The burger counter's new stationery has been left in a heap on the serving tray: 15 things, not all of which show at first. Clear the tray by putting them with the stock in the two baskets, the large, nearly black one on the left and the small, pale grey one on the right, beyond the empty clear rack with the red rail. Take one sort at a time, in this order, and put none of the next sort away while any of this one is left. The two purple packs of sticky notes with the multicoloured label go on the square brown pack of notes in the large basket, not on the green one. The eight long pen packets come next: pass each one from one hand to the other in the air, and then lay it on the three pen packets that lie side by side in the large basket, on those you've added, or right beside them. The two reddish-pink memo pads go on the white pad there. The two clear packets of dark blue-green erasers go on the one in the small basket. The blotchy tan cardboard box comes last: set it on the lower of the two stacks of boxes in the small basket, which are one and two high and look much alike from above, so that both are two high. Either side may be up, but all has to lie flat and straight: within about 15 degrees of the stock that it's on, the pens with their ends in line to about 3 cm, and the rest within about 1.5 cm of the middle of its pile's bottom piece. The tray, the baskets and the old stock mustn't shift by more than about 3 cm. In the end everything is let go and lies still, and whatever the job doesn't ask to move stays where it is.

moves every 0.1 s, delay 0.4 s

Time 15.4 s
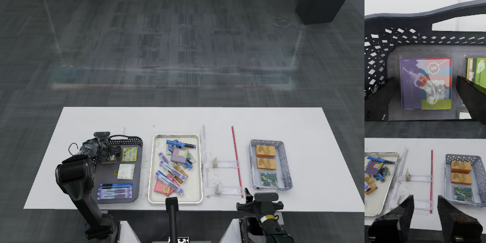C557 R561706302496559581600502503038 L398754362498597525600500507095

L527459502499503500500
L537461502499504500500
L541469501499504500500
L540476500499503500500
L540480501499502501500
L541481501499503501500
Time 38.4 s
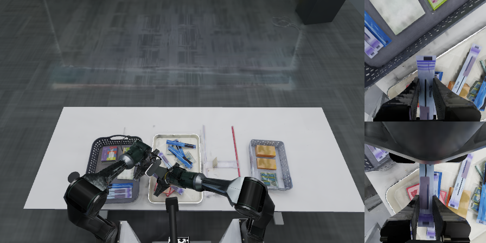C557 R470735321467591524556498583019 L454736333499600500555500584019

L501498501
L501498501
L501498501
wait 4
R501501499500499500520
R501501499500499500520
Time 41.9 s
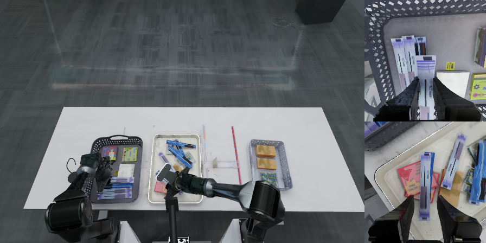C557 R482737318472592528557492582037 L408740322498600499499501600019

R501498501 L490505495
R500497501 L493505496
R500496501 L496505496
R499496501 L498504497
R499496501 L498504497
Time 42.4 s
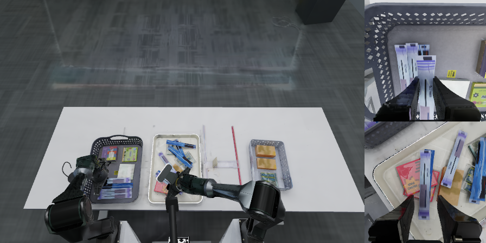C557 R483738318472592528556492582037 L404741321497600500494500600019

R499497501 L498504497
L498504497
L498504497
L499503498
L499501499
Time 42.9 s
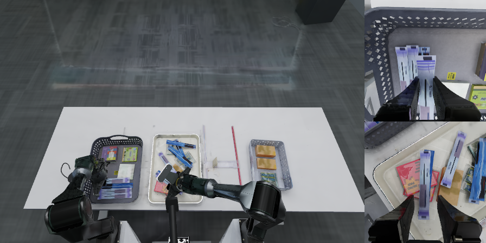C557 R483738318472592528556492582037 L403741321497600500494500600019

hold
hold
R501511499501500499500 L501511500
R502520499 L501519500
R503525499 L502523501
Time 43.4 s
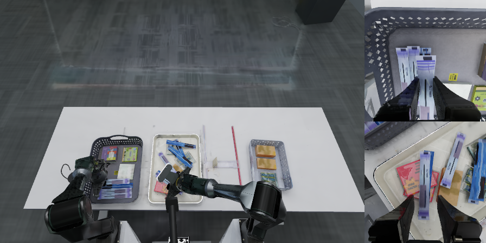C557 R483737318471591528556492582037 L403742320497600500494500600019

R502521498 L502515501
R501518498 L502512502
R500517498 L502512502
R501517498 L502512501
R501516497 L502511501
R501514497 L502509501
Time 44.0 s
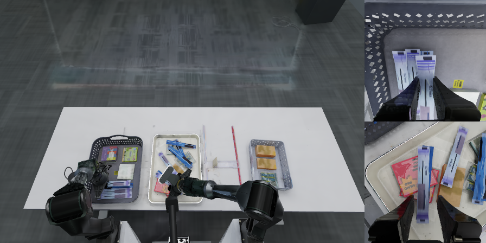C557 R484743318471591530557491582037 L402749320497600499495501600019

R501514498 L502509501
R501514498 L503508501
R502514498 L503508501
R502510498 L503505501
R501507498 L502502501
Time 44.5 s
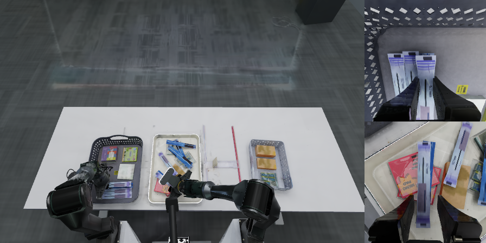C557 R484747318471591530557491582037 L402753320497600499495500600019

R501506498 L502501500
R501505498 L502500500
R501505498 L502500500
R501505498 L503500500
R501505498 L502500500
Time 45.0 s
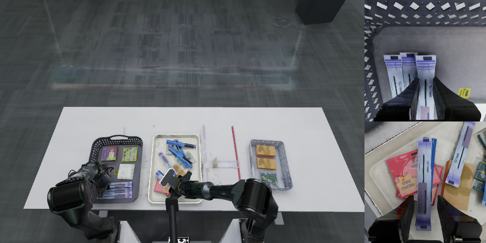C557 R485750318471591530557491582037 L402755320497600500495500600019

R501503499
hold
hold
hold
R500500499500501500472 L500500500500500499514
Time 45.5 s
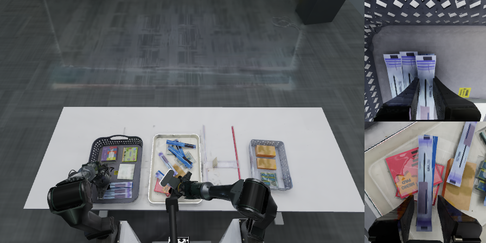C557 R485751317472591530557491582037 L403755320497600500495500600019

R499500499501501500472 L500500500500500499512
R500500499500501500484 L500499500500500500507
R501500500500500499491
R499492502500500499491 L499491500
R498485503500500500491 L498483500
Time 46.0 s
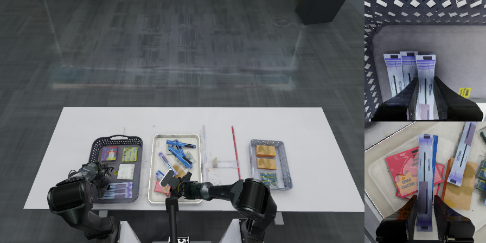C557 R485751317472591530557491582022 L403755320497600499495500600026

R496480504 L510475505500504500500
R494476505 L521471510500508500500
R494477505 L525471512501510500500
R491480506499501502490 L530475513501511500500
R488483506 L534478514501513500500
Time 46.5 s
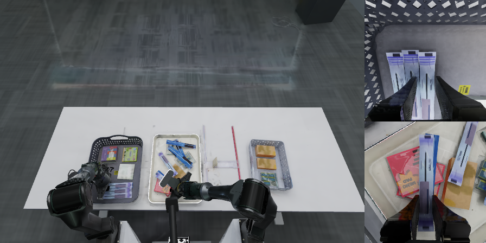C557 R485750317473592529556490582019 L403753320497600499495500600029

R486484507499500503490 L537479515501514500500
R486485507499500503490 L537479516501514499500
R486487507 L538479516500514499500
R486488507498500502490 L538479516500515500500
R486489507 L539480515500515500500
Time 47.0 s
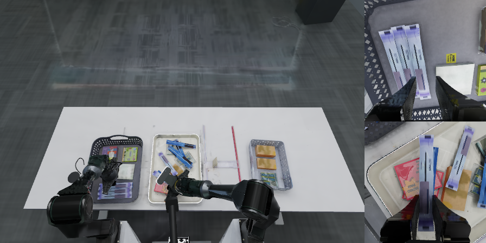C557 R481744318471592528556492582019 L415744324498600500511500599029

R486489507498500502490 L539482514500514500500
R486489506 L538482513499514500500
R486488507498500502490 L538482513499514500500
R486488507 L536482513499514500500
R488489506 L532484512500513500500
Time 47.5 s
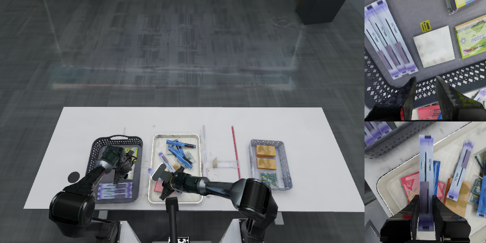C557 R476740319469591526555495583019 L431737331499600501533499594029

R490491505499500502490 L525487509500511500500
R494493504 L518497503500507500500
R497495503 L513505498499504500500
R498495503 L511509496
R498495503 L509509497
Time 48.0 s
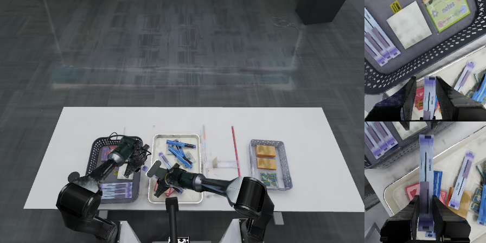C557 R470737321467591525554497584019 L446731336500600501550499587029

R498495503 L508509497
R498495503 L507508497
R499496503 L506508498
R499498502 L506508498
L506507498
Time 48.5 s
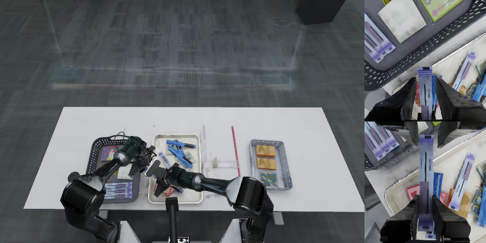C557 R470736321467591524554497584019 L450733335499600500555501584029

L504504498
L502502499
hold
hold
hold
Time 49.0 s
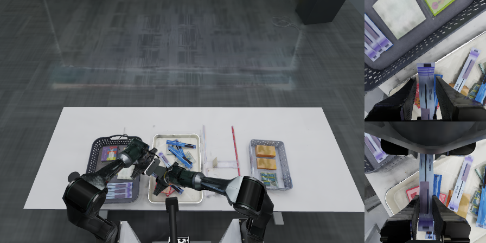C557 R469735322466591524554498584019 L452736334499600500555501584029

L501501500501499500480
L501501500501499500480
L500501500500500500490
L500500500500500500491
L500500500500500500492
L500500500500500501492
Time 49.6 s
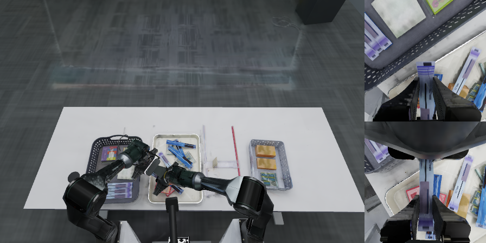C557 R469735322466591524554498584019 L453736334500600500554500584019

R500499500500500500520
R500499500500500500520
R500500500500500500513
R501500499
R504498497 L486499509
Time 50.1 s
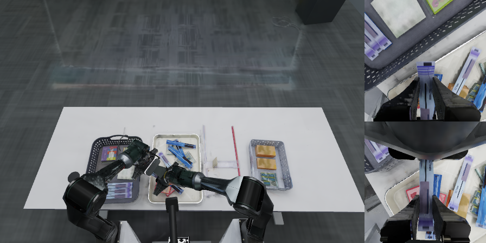C557 R469735322466591524554498584021 L453736334500600500554500584019

R507497494 L473499517
R507497495 L476499515
R510498497499502499500 L473496505501497499490
R513499499499504499500 L468494496501492499490
R516499500498505498500 L463493490501490499490
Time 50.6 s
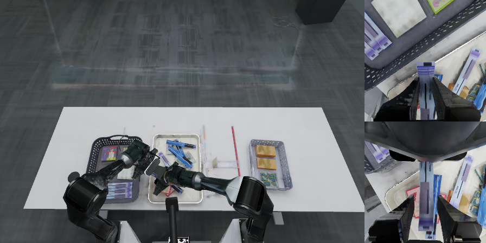C557 R469735322466591524554498584037 L451736334499600500553501585019

R516500503498506498500 L462493484501489499490
R517502507498507497500 L462493479501489500490
R516503509498508497500 L463494477500488500490
R514506514497510497500 L463495476500488499490
R511509518497511497500 L463496475500488499490
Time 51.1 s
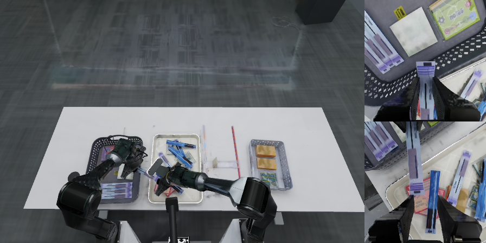C557 R472734322467591524557499582037 L438736335499600500546500589019

R508510521497511497500 L463496474500488500490
R506512522497512496500 L464498474500487500490
R506512523496512496500 L464500474500487499490
R506512522496512496500 L464501475500488499490
R505515520497510497500 L468511477500487499490
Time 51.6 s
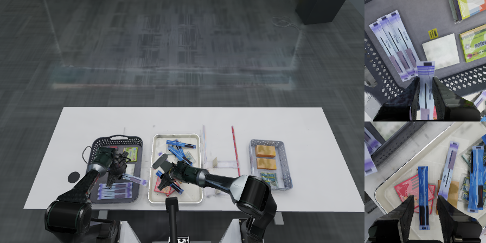C557 R477736327473593525567500574037 L422734326498600501530500595019

R504518516498509498500 L473521480501487500490
R503520513498507498500 L476527483501487500490
R502519510499505499500 L482529491502489500490
R500516509500503500500 L488529495501492500490
R499513507501502500500 L493526497501494499490
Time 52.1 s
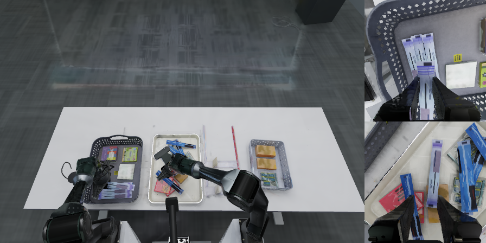C557 R479741335481595524578500563037 L408736315498600499511502599019

R500511506 L495521498501495499490
R500509505501501500500 L496517498501495499490
R501508505 L497514498501496500490
R501507504 L497511498501497500490
R501507503 L499510499
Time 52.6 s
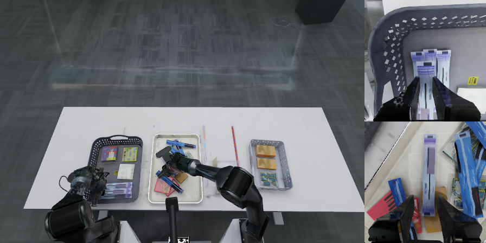C557 R479747338484596522581500558037 L402747311498600499499501600019

R501508502 L499509499
R502509501 L500509499
R502510501 L501510499
R503509500 L501508499
R503507500 L501505500
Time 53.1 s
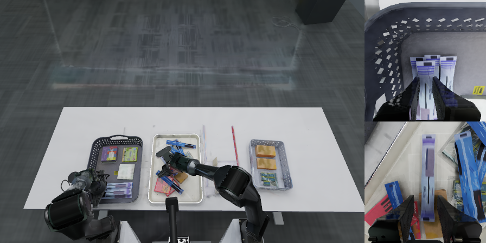C557 R479750339484596523582500557037 L401752311498600500496500600019

R503505500 L501502499
R503505500 L501501499
R503505500
R503504500 L501501499
R503503500 L500501499
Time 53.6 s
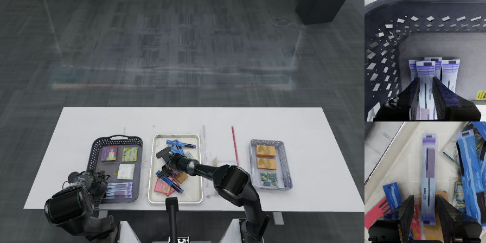C557 R479751339483596523582501557037 L401755311498600500495500600019

R502502500
hold
hold
hold
hold
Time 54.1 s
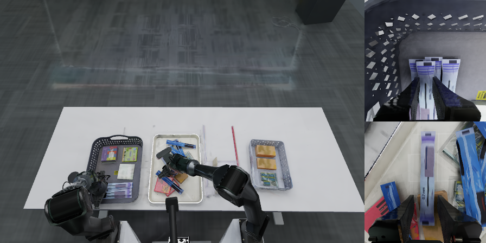C557 R479752339484596523582500558037 L401755311498600500494500600019

R500501500499501500472 L500500500500501500514
R500502501500501500472 L500500500500501500512
R501501501500500500484 L500500500500501500507
R500500500500500500491 L500499500
R500495499499500499491 L505485502500502500500
R499489497499500499491 L510471505500504500500
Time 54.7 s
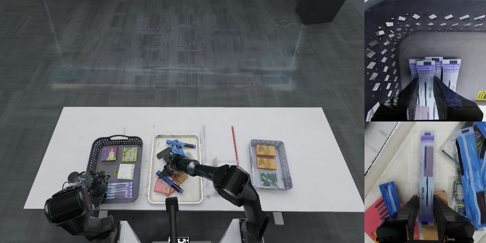C557 R480753340484596523582500557022 L401755311498600500494500600026

R499487497 L510468506500504500500
R497484495500498501490 L520473511500507500500
R495481493501497502490 L528478516500511500500
R493479491501496502490 L534480519500513501500
R492480487502493502490 L536481520501513501500
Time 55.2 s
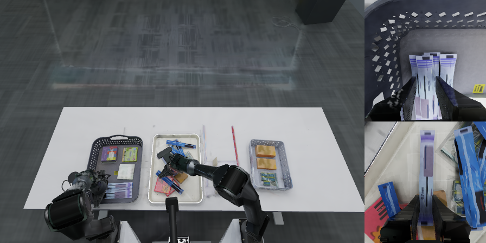C557 R480752340485596523582499557019 L402751311499600500496500600029

R491480483502491503490 L537481521501513501500
R490481482502490503490 L536481520501514501500
R490482480503490504490 L536481520501514501500
R489484480503490504490 L536482519500514501500
R488484480503489504490 L536483519499514501500
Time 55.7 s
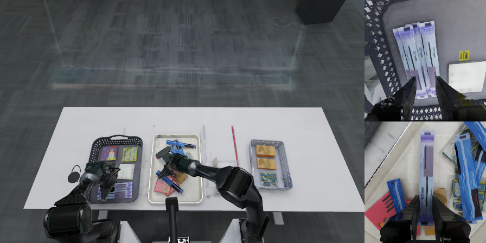C557 R479747338483596524580499560019 L415744318500600500512500599029

R488484480504489504490 L536482519499514501500
R488484480504489504490 L537482519500514501500
R488484480504489504490 L536482518500514501500
R489483481504488504490 L536483518500514501500
R489484482504488504490 L535483517500514501500
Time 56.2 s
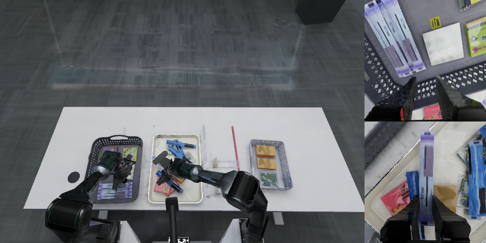C557 R476742331477594525571499570019 L430738326501600501531499595029

R490485483504489504490 L531484515500513501500
R491487486503492504490 L524487512500511502500
R494490490502495503490 L517497504500507502500
R495492494501497502490 L512504499501504502500
R497493497 L509507496
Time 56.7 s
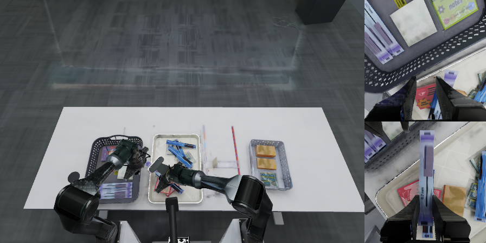C557 R473738324470592525561498579019 L446732334502600501548499588029

R497493497 L508508497
R497493497 L506508498
R497493497 L505507498
R497495498 L505506498
R498496499 L505506498
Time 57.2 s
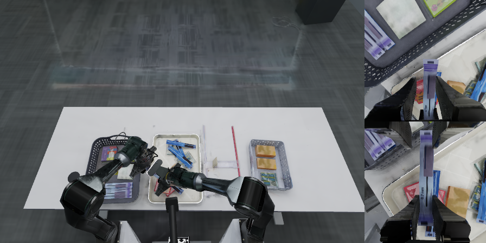C557 R472737322468591525557498582019 L452732334501600499554500584029

R499498499 L505505498
R499498499 L503503499
hold
hold
hold
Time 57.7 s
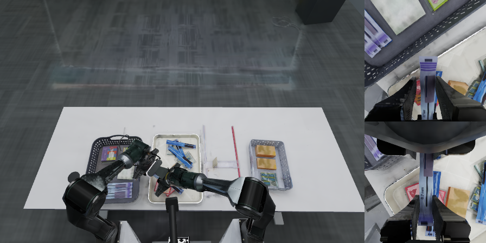C557 R471736321467591525556498583019 L454736333500600500554500584029

hold
hold
hold
hold
hold
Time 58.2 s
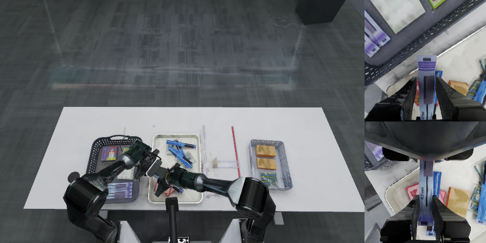C557 R471735321466591525556498583019 L455736333500600500554500584029

hold
L501500500500500499480
L501499501500500499480
L501499500500500500490
L500499500500500500491
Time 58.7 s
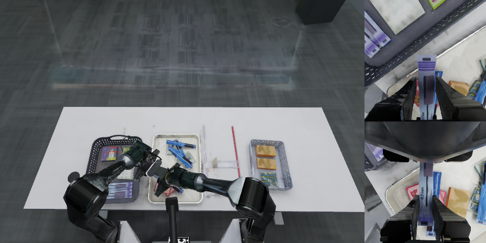C557 R471735321466591525556498583019 L455736333499600500555500584029

L501499500499500500491
L501499501500500500491
R500500501500500500520
R500500501500500500520 L501500502
R500500501500500500513
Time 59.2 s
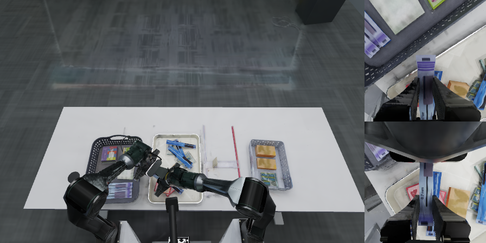C557 R471735321466591525555498583019 L455736333499600501555500584019

hold
R514497499 L500499501
R527493497500501499500
R530496503501502498500 L486499507500499499490
R527502511501503497500 L472498512500498499490
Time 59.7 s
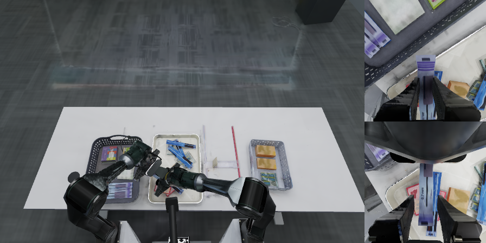C557 R471735321466591525556498583037 L455736333499600501555500584019

R523506515501502497500 L463498515500498500490
R522509520501502496500 L460497504500493500490
R521511524501502496500 L459495493499489499490
R519511527501502497500 L459495485499486499490
R519513527501502497500 L459495481499485499490
